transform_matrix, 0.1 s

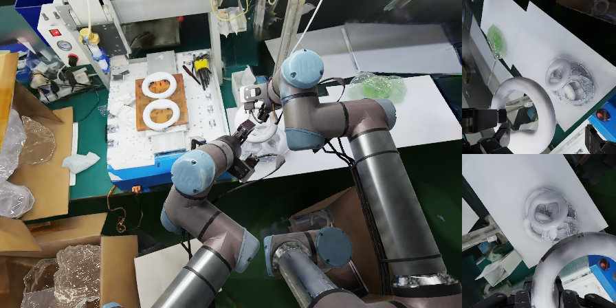R 449 -334 367, 39 -8 -92, -50 82 -28, 28. L 385 -211 365, 36 -62 -70, -13 71 -69, 88. Camera 93 -1 1033, 36 -22 -91, -51 -86 0
right matrix: -0.777 -0.497 0.386 0.449 -0.566 0.820 -0.082 -0.334 -0.276 -0.282 -0.919 0.367; gripper: 0.028
left matrix: -0.924 -0.133 0.359 0.385 -0.341 0.710 -0.615 -0.211 -0.173 -0.691 -0.702 0.365; gripper: 0.088

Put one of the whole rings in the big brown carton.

right matrix: -0.775 -0.495 0.392 0.444 -0.564 0.822 -0.077 -0.330 -0.284 -0.281 -0.917 0.374; gripper: 0.000
left matrix: -0.923 -0.133 0.360 0.385 -0.343 0.710 -0.615 -0.211 -0.174 -0.691 -0.701 0.365; gripper: 0.052
